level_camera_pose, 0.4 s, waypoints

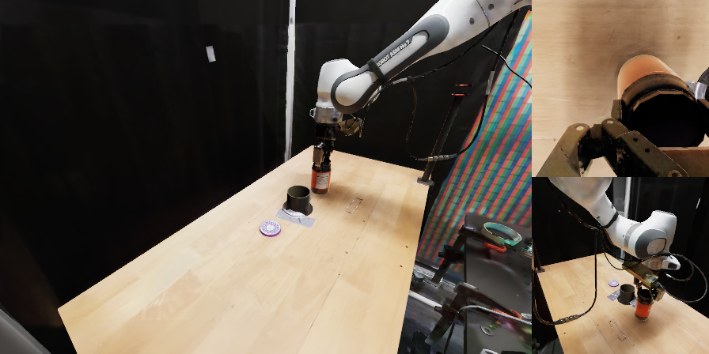R 204 360 714, -1 100 -3, -56 -4 -83, 69. Camera 469, 0 49 87, 100 1 0
R551590428499600497444496417069

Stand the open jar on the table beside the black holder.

R550592430500600499446499416029
